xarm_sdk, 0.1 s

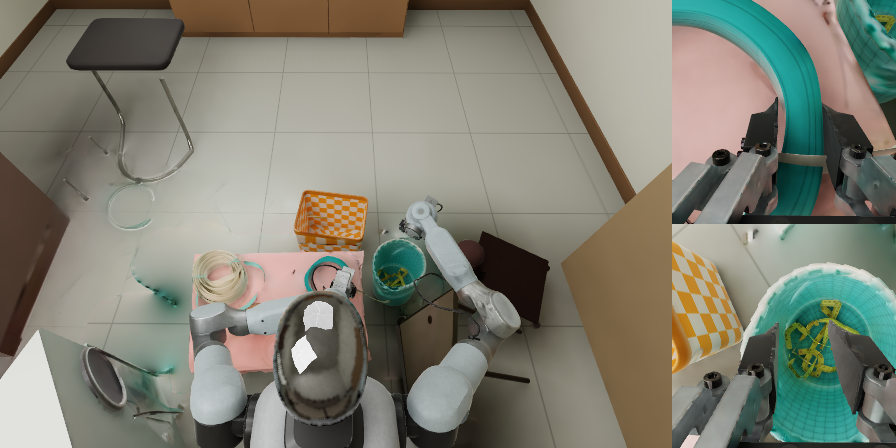R 666 -291 536, 37 -4 -93, -52 -83 -17, 29. L 494 -59 470, 60 -18 -78, -34 -94 -5, 22. Camera -87 -21 1756, 55 0 -84, 1 -100 0
right.set_servo_cartesian([666.2, -290.5, 535.7, -169.6, -19.0, -35.6])
right.set_gripper_position(268)
left.set_servo_cartesian([494.2, -58.6, 469.8, -176.6, -38.4, -21.8])
left.set_gripper_position(207)

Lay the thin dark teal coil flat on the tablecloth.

right.set_servo_cartesian([666.1, -290.3, 535.8, -169.7, -19.1, -35.6])
right.set_gripper_position(277)
left.set_servo_cartesian([493.6, -55.2, 463.8, -176.3, -37.6, -21.9])
left.set_gripper_position(0)
